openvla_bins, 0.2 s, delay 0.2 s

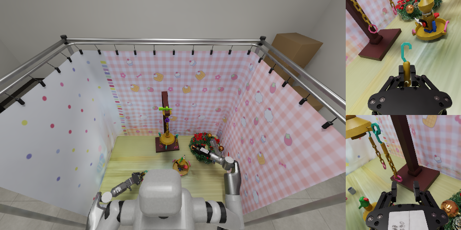R 172 249 1065, -81 -35 47, 58 -35 73, 30. L -221 434 1000, 74 -30 60, 55 79 -27, 11. Camera 1173, 1 -69 -72

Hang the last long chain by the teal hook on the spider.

128 128 128 128 128 128 112 142 112 132 134 133 114 1
